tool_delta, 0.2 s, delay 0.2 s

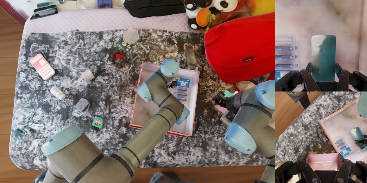R 345 782 95, 1 100 0, -74 0 67, 73. L 132 1040 258, 0 100 1, -98 0 18, 63. Camera 1097, 0 98 21, 100 0 0

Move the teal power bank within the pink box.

R500500500500500500459 L498501506500500501460
